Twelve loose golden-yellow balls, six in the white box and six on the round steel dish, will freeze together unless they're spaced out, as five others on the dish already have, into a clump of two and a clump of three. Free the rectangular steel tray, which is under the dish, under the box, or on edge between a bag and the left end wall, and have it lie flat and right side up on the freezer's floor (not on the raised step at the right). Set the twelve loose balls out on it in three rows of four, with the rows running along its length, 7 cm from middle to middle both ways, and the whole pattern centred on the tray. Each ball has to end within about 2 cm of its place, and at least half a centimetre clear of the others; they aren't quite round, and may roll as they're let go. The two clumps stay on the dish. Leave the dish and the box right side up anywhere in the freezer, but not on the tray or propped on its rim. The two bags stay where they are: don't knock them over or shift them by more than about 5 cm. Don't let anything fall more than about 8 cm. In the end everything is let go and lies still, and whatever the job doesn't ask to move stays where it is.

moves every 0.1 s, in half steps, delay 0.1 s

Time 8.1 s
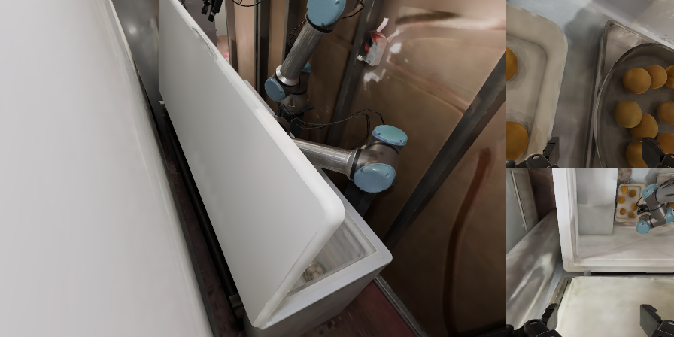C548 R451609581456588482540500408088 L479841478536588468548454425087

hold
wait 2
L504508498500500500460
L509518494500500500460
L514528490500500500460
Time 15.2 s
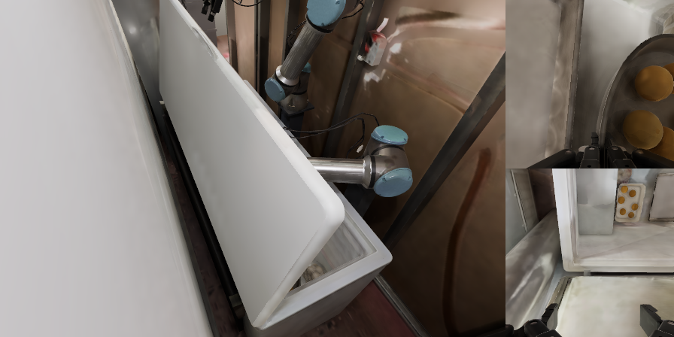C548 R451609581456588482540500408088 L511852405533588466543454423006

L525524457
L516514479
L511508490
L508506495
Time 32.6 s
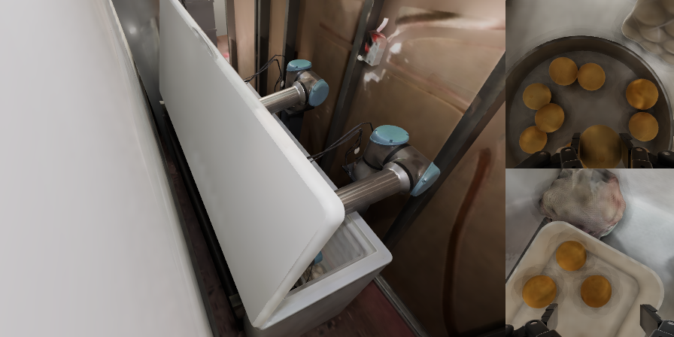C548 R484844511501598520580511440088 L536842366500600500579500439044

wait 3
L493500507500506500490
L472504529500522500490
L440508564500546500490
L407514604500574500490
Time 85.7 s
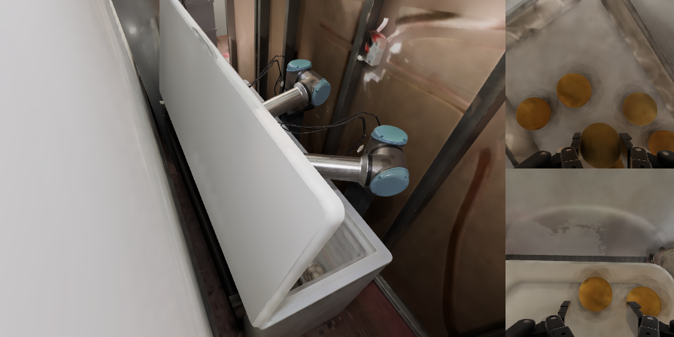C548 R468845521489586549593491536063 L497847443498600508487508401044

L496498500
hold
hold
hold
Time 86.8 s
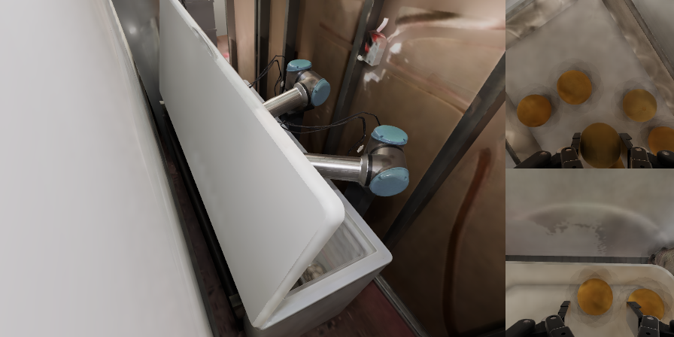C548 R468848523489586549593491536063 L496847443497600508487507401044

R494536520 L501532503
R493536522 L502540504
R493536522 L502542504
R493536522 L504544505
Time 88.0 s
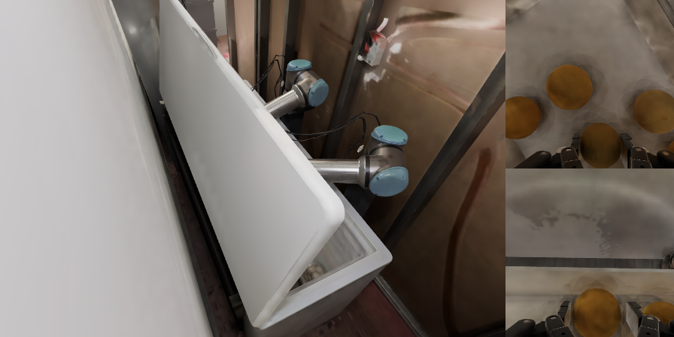C548 R466859529489586549593491536063 L495859444497600508487507401044

R497498501500500500460 L504510500500500500519
R497496501 L504506500500500500519
R497494501500500500460 L504504500500500500516
R498494499499500502460 L503504502
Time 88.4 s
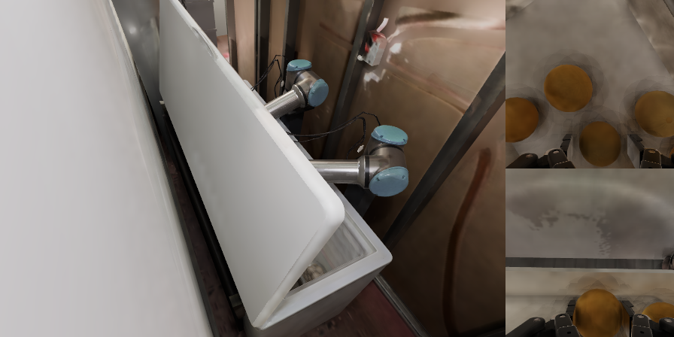C548 R466859530489586549593491536050 L495861444497600508487508401062

R499476487499500502460 L503488499
R498460477499500502460 L503472499
R504430457 L503442495
R506406442 L499414494
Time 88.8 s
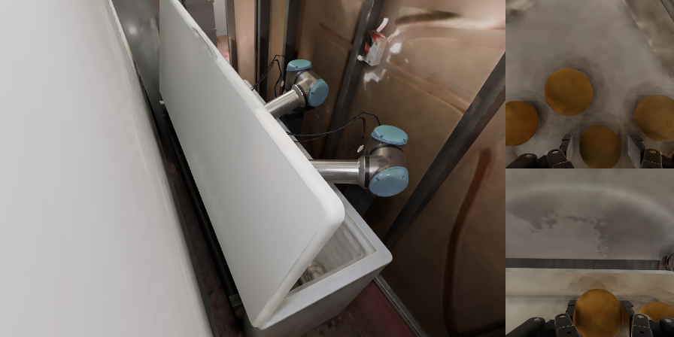C548 R467857529489586549593491536050 L496860444497600508487507401063

R510390433 L497400493
R513382428 L498392492
R512396437 L500404493
R509412444 L499418494
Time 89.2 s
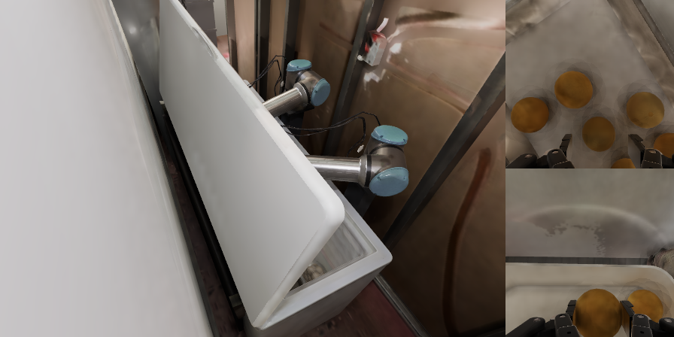C548 R468845522489586549593491536050 L496850443497600508487507401063

R506438461 L498444496
R502460475 L498464496
R500478486 L497478498
R498488492 L497486498
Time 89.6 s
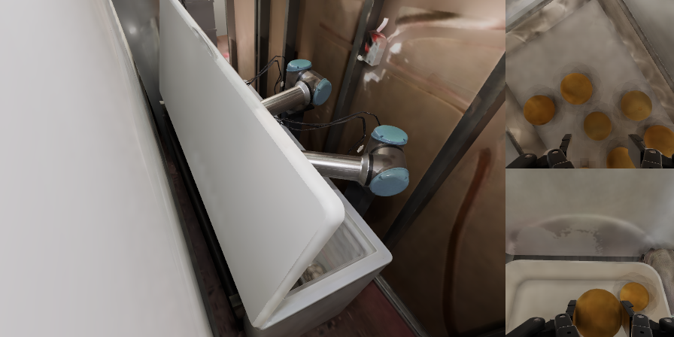C548 R469837517489586549593491536050 L497842442497600508487507401063

R497494493 L496492500
R496496495 L496494500
R496496495 L496496500
R498498496 L497496501
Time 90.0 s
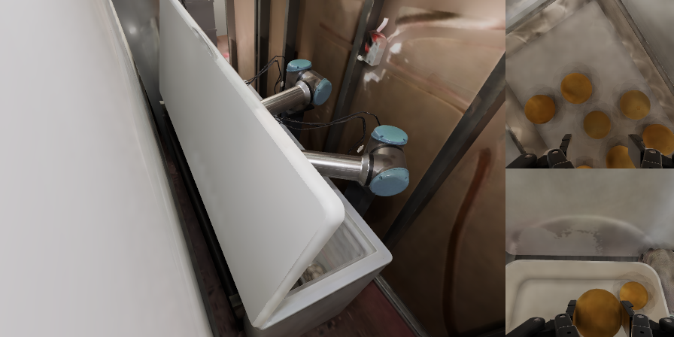C548 R469836516489586549593491536050 L496841442497600508487507401063

hold
hold
hold
hold
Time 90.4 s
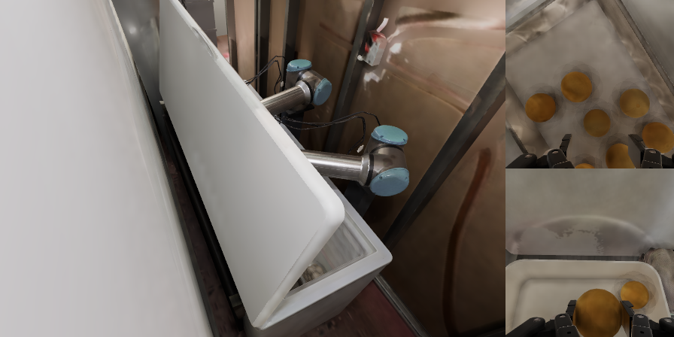C548 R469836516489586549593492536050 L496841442497600508487507401063

hold
L508506472497498498500
L535514401489492495500
L580526304479484489500
L643534209468474480500
L634532246474478481500
L608522313481482485500
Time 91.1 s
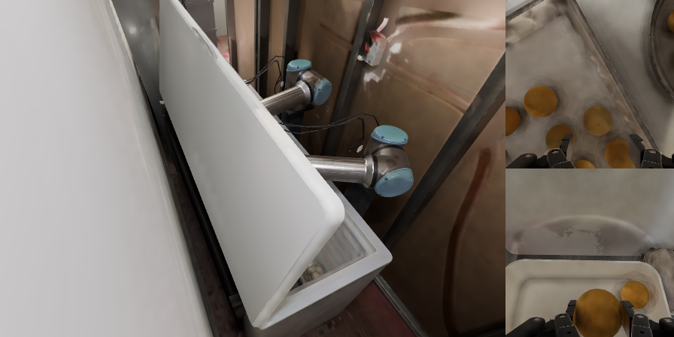C548 R469836516489586549593492536050 L503843423500600501493501400063

L650522287478480479500
L705520256475476472500
L683516292478480474500
L646512346484484480500
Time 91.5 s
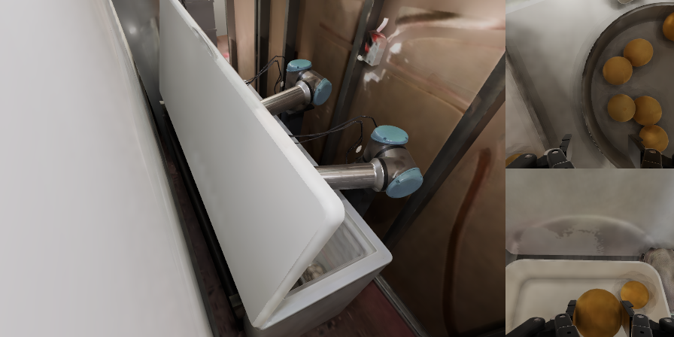C548 R469836516489586549593492536050 L520845396508599491502491400063

L672508349485484476500
L687506356486484474500
L681504369487484475500
L641502405490488482500
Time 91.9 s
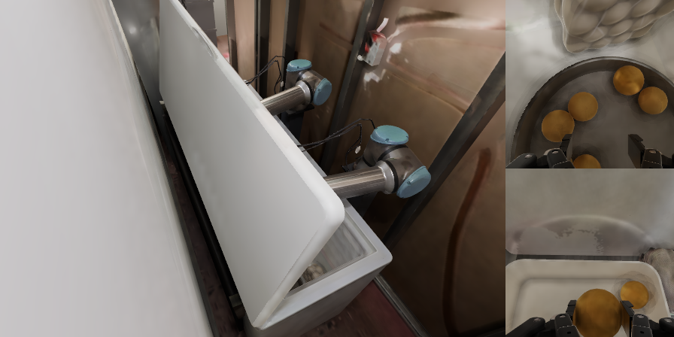C548 R469836516489586549593492536050 L540846376518597485508484402063

L593502443494492487500
L554502471497496493500
L529502488
L518502495
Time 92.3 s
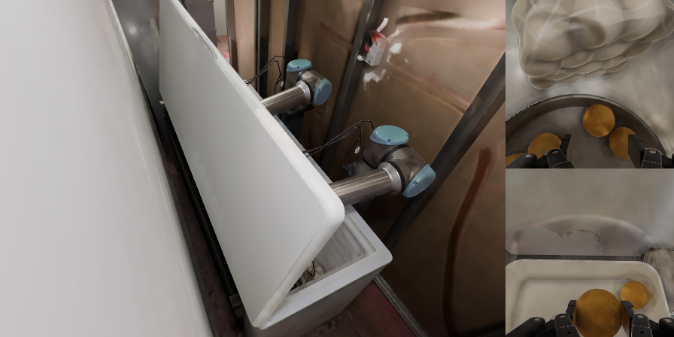C548 R469836516489586549593492536050 L553846367525595483511480403063

L511502498
L507502500
L504502500
hold
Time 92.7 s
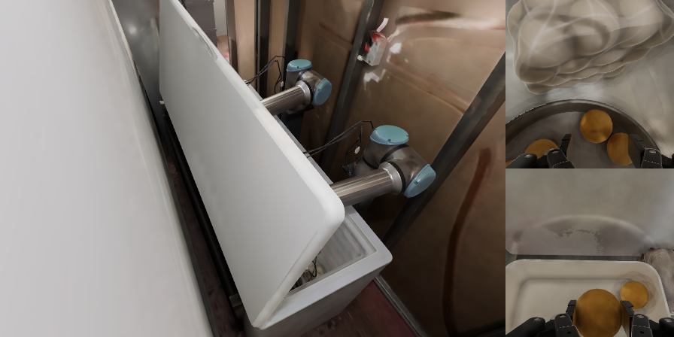C548 R469836516489586549593492536050 L554846366525595483511480403063

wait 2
R500502496
R507506481497504501490
R516512460494510501490
R529520433491518504490
R543528406486524503490
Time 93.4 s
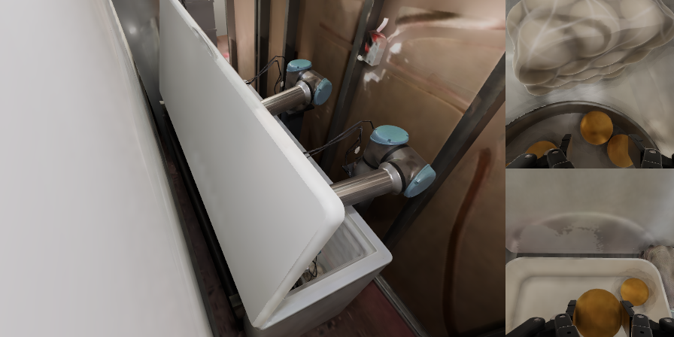C548 R470837514489587548593492535050 L555847366526595483511480403063

R558532383483532504490
R574536362483538504490
R591536347483544501490
R607534336483550501490
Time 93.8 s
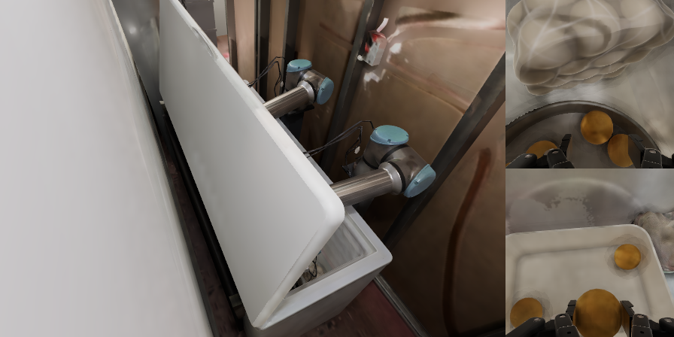C548 R476840501494590544597495523050 L555847366525595483511480403063

R622530331487554499490
R636524331489558498490
R645516336492558497490
R651510345498558496490
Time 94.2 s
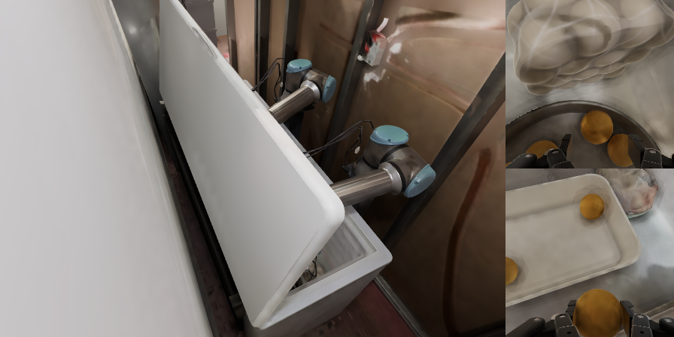C548 R490845482503592539600496502050 L555847366525595483511480403063

R654504356500558496490
R649498370503554495490
R641494386505550496490
R625492404507542497490
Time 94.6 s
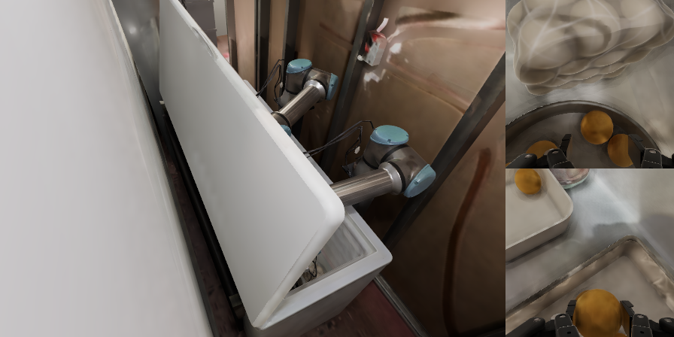C548 R508846465513592536598494479050 L555847366526595483511480403063

R603490424507534497490
R576492444506526499490
R550492463504516498490
R528494478503510499490
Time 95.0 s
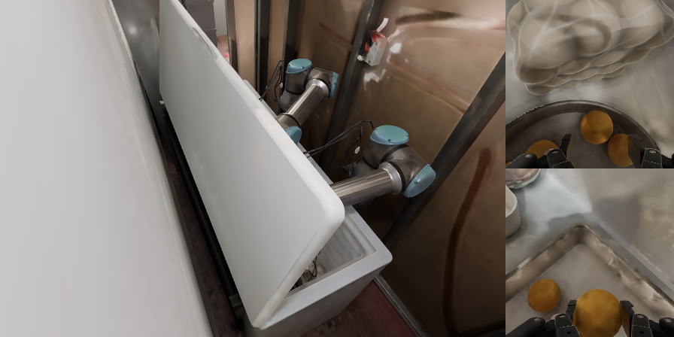C548 R521845455520591536593494464050 L554847366525595483511480403063

R516496486
R507496493
R503496495
R500498496
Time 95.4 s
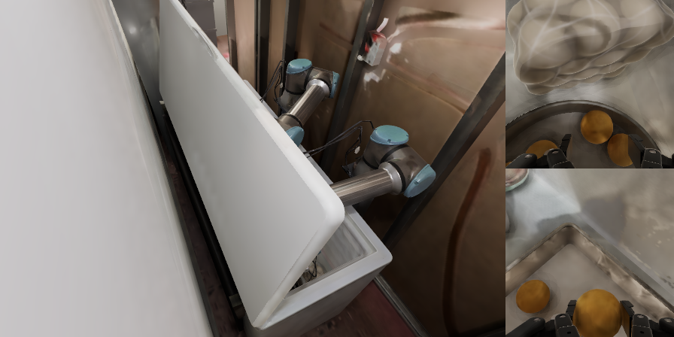C548 R524845454521590537592494461050 L554847366525595483511480403063

R500498496
R499498497
hold
hold
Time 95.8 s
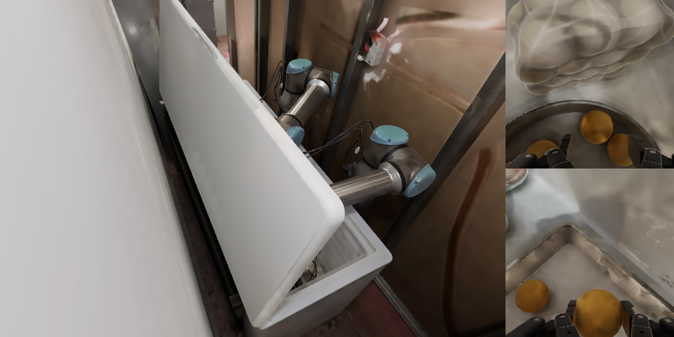C548 R524845453522591537592494461050 L554847366525595483511480403063

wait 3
R502510504 L504512498
R505520508 L507522497
R509530513 L509534494
R510538518 L515542495
R513542520 L516546494
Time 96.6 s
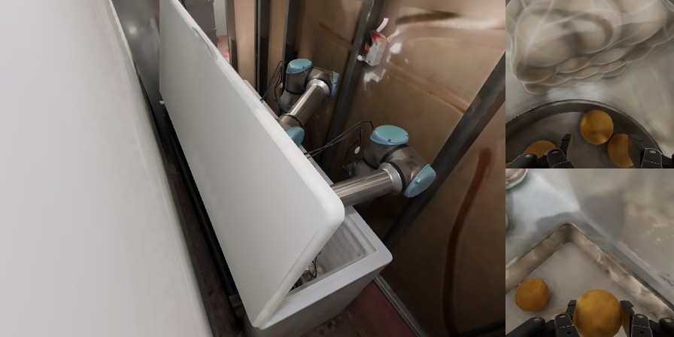C548 R524846453521591536592494461050 L555848366525595483511480403063

R513544520 L516548494
R512544522 L516548494
R512544522 L516548494
R512544522 L516548494
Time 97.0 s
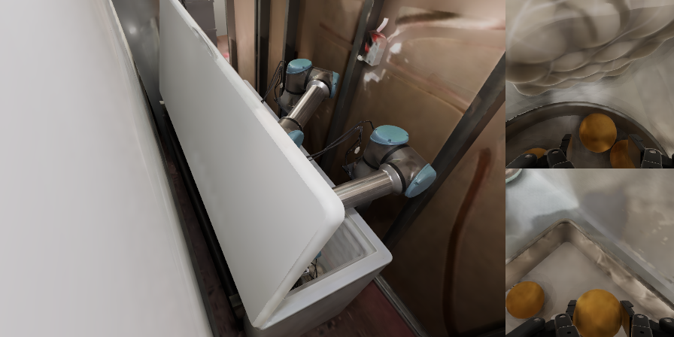C548 R525851455521591536592494461050 L556854365525595483511480403063

R512544522 L516546494
R511542519 L516542494
R511540519 L515538495
R510536518 L512526496
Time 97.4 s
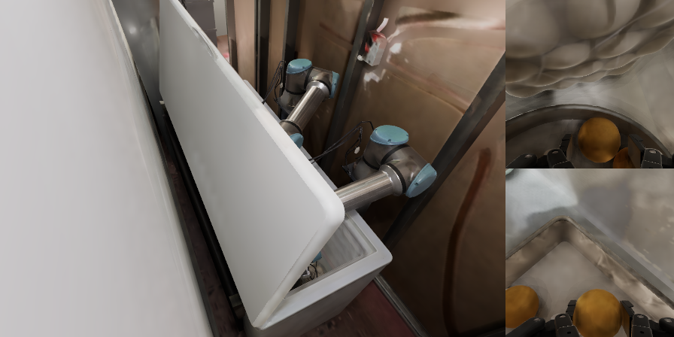C548 R527855457521591536592494461050 L557859364525595483511480403063

R508534517 L510518499
R506526513500500500514 L507510500499500497460
R505518510500500500514 L506504502499500497460
R505512508500500500514 L504500500499500497460
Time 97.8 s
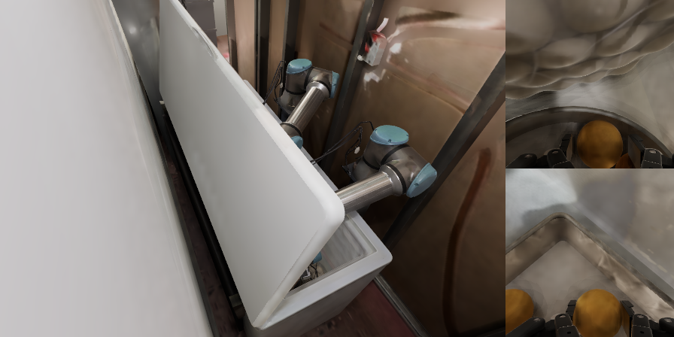C548 R527859458521591536592494461050 L558861364525595483511480403063

R503508507500500500514 L504498500
R502506504500500500514 L503498502500500500460
R502504504 L502496501500500500460
R498486496 L494474506500500500460
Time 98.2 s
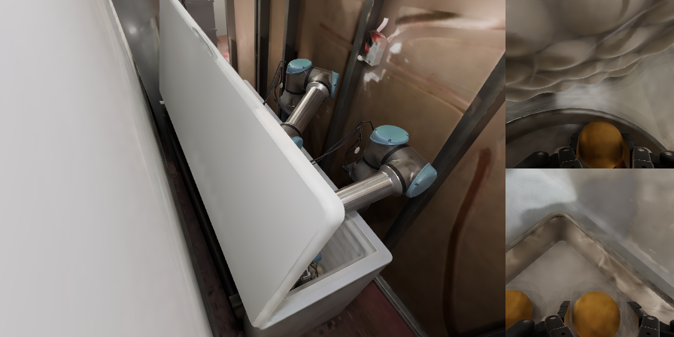C548 R528860459521591536592494461064 L559861364526595483511479403047

R493466488 L486450507500500500460
R486436477 L474416514
R477410462 L465388521
R477408462 L467390522
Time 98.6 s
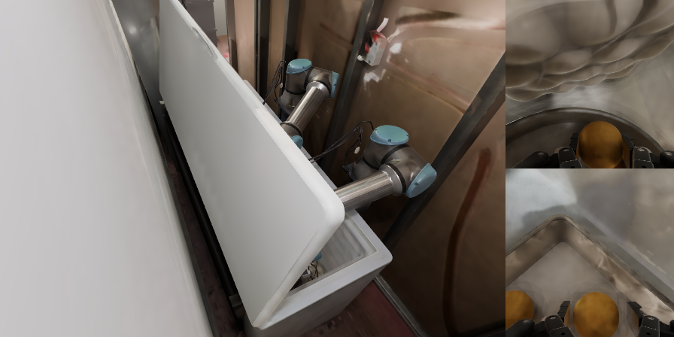C548 R527857458521591536592494461064 L558856365526595483511479403047

R479414465 L470398521
R486438474 L479428515
R490458482 L486454510
R493476488 L492474505
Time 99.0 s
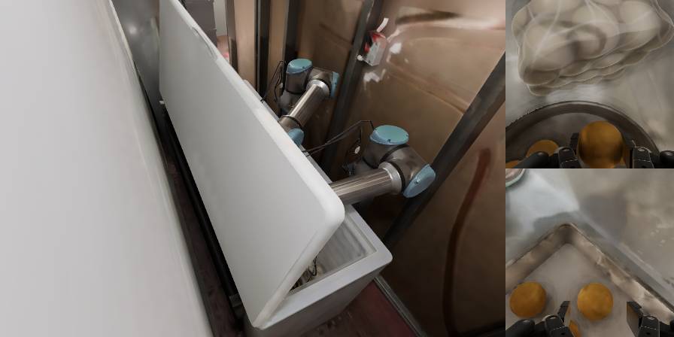C548 R525847454521591536592494461064 L554844367526595483511479403047

R495486492 L496486502
R499492494 L497492501
R499494494 L497496501
R499496497
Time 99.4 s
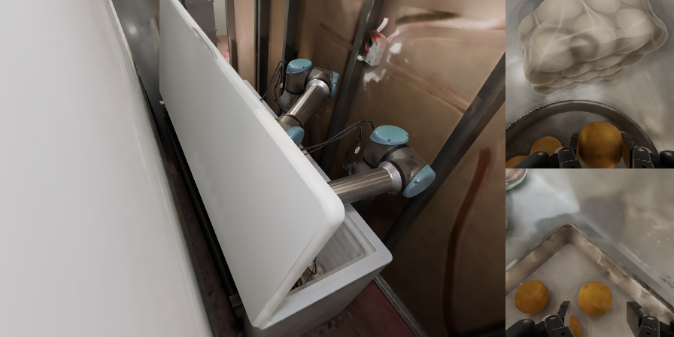C548 R524845454521591536592494461064 L554842367526595483511479403047

hold
hold
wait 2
R482504517501504503500
R432510561504514509500
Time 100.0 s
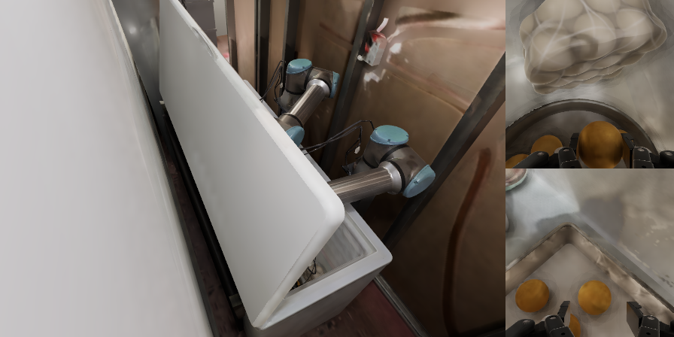C548 R524845453521591536592494461064 L553842367526595483511479403047

R370514628508528521500
R314514709515544533500
R342512688512538529500 L504502500
R331502743518548535500
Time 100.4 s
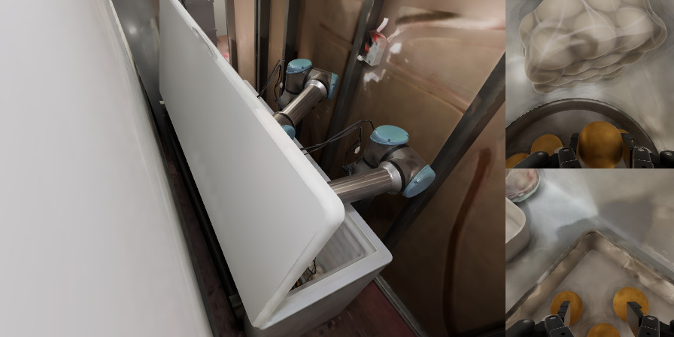C548 R511846465518591536588502452064 L553842367526595483511479403047

R381500687514536526500
R379488734518544531500
R391478760522550533500
R420480715519540526500
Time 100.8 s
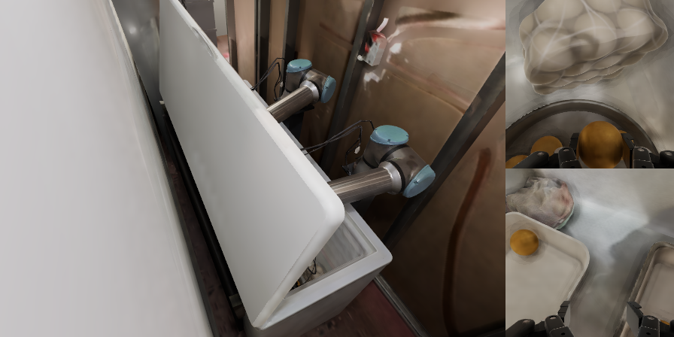C548 R493845491513591539577516438064 L553842367526595483511479403047

R437474714520540525500
R461476669517532518500
R477482621513524513500
R488490578509516508500
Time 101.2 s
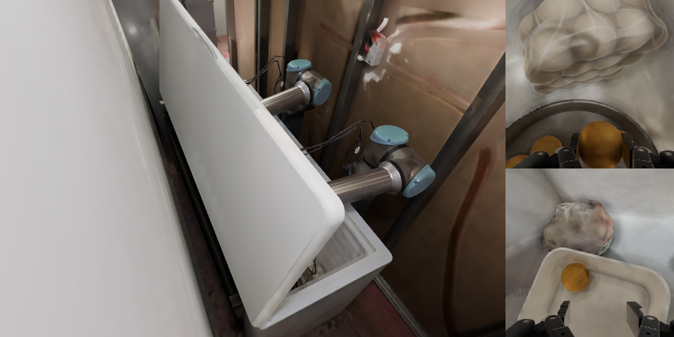C548 R484842516510589544563529428064 L553842367526595483511479403047

R496496543505508503500
R499500523
R501500513
R505502508
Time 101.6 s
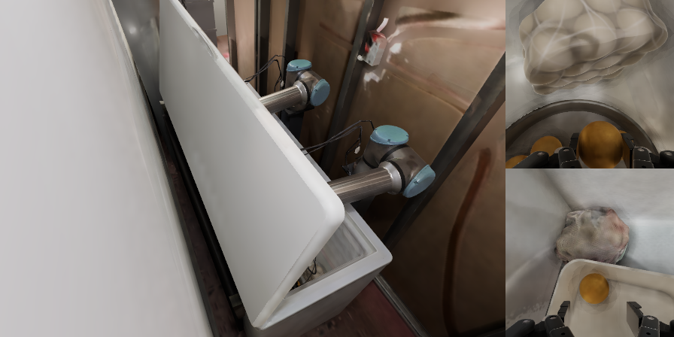C548 R482841523510588546558532425064 L553842367526595483511479403047

R504502505
R503502502
hold
hold
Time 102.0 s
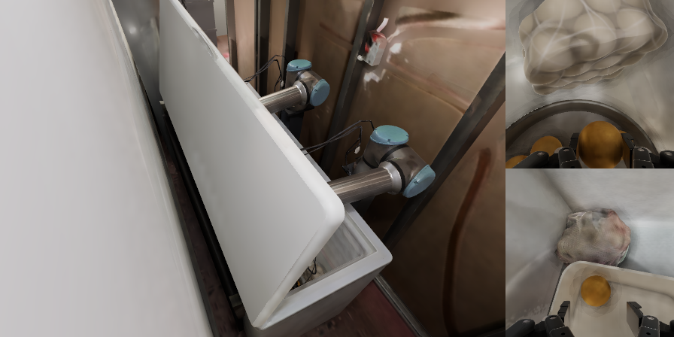C548 R483841524510588546558533425064 L553842367526595483511479403047

L497500505502498501490
L490504515502492504490
L480508535504484505490
L468514558507474507490
L456520581512464508490
